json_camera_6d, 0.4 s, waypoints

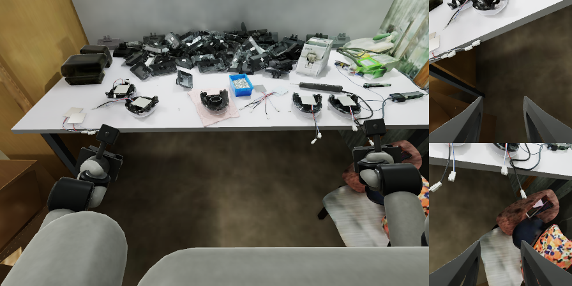R 462 30 637, 40 -18 90, 90 -10 -42, 40. L -309 38 631, -11 -23 97, 92 35 19, 41. Base. Camera 612, 0 -70 -71
{"right": {"position": [0.462, 0.030, 0.637], "rotation": [-0.164, -0.979, -0.121, 0.903, -0.099, -0.418], "gripper": 0.040}, "left": {"position": [-0.309, 0.038, 0.631], "rotation": [0.380, -0.909, -0.169, 0.918, 0.349, 0.190], "gripper": 0.041}, "base": [0.000, 0.000, 0.000]}

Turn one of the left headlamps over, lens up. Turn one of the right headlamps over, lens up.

{"right": {"position": [0.458, 0.033, 0.639], "rotation": [-0.164, -0.979, -0.121, 0.903, -0.099, -0.418], "gripper": 0.041}, "left": {"position": [-0.305, 0.042, 0.633], "rotation": [0.376, -0.911, -0.169, 0.921, 0.349, 0.172], "gripper": 0.041}, "base": [0.000, 0.000, -0.001]}
